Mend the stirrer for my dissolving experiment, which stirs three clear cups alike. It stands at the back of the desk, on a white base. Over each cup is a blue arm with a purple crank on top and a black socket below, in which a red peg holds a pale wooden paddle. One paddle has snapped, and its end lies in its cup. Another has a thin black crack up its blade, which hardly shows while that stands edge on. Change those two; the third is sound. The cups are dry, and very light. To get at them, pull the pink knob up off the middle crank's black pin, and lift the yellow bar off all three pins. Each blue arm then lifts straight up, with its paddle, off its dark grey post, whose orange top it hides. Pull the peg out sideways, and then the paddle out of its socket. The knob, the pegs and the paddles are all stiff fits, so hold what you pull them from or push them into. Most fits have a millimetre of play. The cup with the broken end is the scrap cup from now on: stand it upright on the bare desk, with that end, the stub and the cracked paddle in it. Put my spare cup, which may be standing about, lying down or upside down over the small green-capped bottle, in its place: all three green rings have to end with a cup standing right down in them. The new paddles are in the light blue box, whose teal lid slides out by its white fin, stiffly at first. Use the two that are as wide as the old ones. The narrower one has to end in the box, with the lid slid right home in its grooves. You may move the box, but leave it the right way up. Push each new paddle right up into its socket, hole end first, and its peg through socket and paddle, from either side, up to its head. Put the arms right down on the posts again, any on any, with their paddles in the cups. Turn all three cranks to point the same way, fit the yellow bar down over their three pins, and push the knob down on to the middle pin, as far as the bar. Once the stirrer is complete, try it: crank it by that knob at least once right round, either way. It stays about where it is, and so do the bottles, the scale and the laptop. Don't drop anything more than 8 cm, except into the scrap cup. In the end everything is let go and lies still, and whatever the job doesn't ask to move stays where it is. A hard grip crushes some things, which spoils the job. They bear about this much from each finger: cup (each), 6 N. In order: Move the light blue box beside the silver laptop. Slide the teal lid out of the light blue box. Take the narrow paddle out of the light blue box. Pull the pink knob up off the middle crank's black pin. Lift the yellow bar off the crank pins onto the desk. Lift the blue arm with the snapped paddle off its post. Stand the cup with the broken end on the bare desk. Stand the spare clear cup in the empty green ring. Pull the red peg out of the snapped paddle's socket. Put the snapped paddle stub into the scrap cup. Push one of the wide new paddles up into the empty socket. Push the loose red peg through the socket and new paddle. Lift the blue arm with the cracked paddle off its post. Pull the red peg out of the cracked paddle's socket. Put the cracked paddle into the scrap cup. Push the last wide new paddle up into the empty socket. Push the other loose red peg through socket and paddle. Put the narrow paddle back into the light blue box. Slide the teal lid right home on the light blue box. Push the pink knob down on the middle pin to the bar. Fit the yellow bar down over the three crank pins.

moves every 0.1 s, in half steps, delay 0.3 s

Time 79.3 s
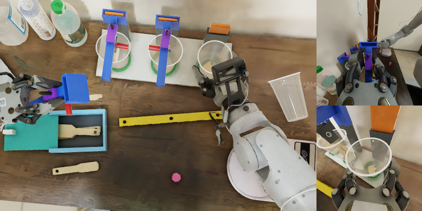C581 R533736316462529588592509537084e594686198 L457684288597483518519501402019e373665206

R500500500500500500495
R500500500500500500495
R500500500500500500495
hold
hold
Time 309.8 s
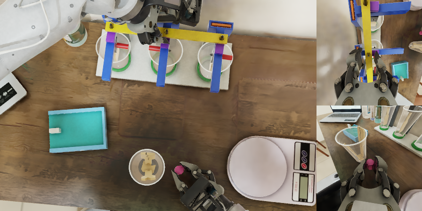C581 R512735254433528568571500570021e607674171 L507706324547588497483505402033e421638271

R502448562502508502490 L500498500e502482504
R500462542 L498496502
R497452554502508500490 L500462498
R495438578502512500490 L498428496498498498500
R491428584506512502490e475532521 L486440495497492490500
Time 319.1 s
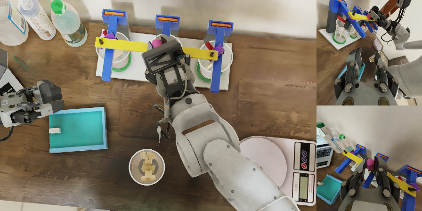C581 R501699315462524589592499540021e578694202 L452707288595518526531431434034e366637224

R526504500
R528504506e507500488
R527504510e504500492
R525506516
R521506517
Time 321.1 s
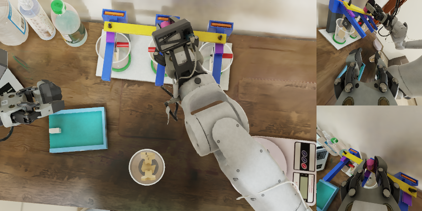C581 R504699325462524589592499539021e576693207 L452707288595518526531431434034e366637224

R490506493
R487506489
R485506489
R488506491
R492506494
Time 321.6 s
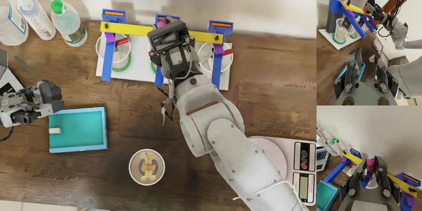C581 R502699324462524589592499539021e574693207 L452707288595518526531431434034e366637224

R494506494
R496506496
R496506496
R498504498
R498504498
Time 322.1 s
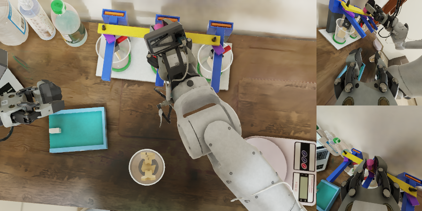C581 R501699323462524589592499539021e574694207 L452707288595518526531431434034e366637224

R500504498
R500504498
R500504498500500500526
R500502500500500500526
R500498502500500500520
R506496504
R517476477
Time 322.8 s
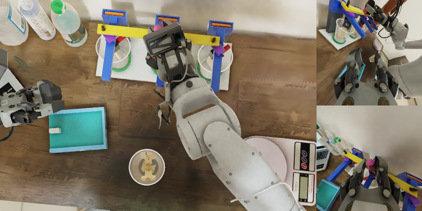C581 R500700323461525589592499540041e575694206 L452707288595518526531431434034e366637224

R527456450
R532454440
R534464440
R531472446
R520480469
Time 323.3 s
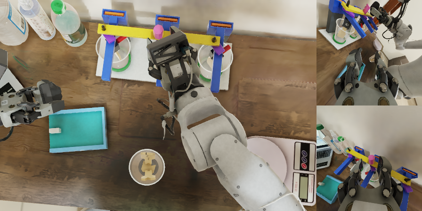C581 R504694314461525589592500540045e579693202 L452707288595518526531431434034e366637224

R518484475
R520484471
R520484471
R517486477
R513488483e505500478
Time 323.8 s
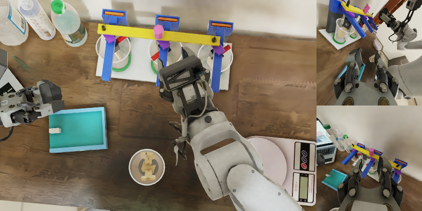C581 R508691304461525589592500540045e586692194 L452707288595518526531431434034e366637224

R511488489e503500482
R509488490
R508488492
R510490493
R510490493
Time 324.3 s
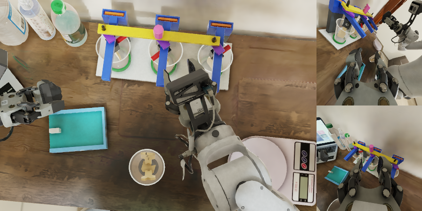C581 R511689299461526589592500540045e589691189 L452707288595518526531431434034e366637224

R508490492
R506490496
R506490502
R506490504
R504490504
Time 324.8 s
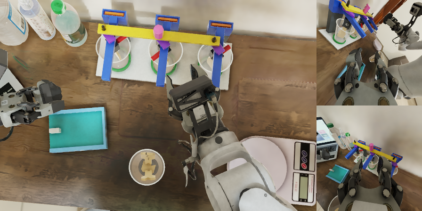C581 R512689296461526588592500540045e590690187 L452707288595518526531431434034e366637224

R504490504
R504490504
R502492502
R502494502
hold
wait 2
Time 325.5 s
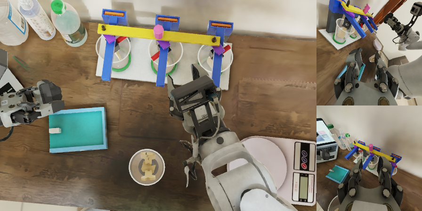C581 R512688296462525589592500540045e590690187 L452707288595518526531431434034e366637224

hold
hold
hold
hold
hold
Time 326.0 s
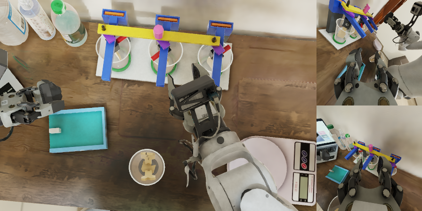C581 R512688297462525589592499540045e590690187 L452707288595518526531431434034e366637224

hold
hold
hold
hold
hold
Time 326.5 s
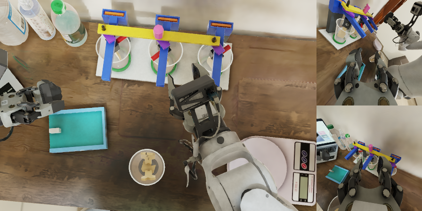C581 R512688297462525589592499540045e590690187 L452707288595518526531431434034e366637224

hold
hold
hold
hold
hold
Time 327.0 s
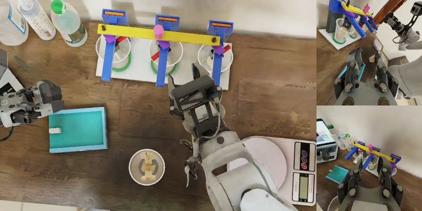C581 R512688297462525589592499540045e590690187 L452707288595518526531431434034e366637224

done
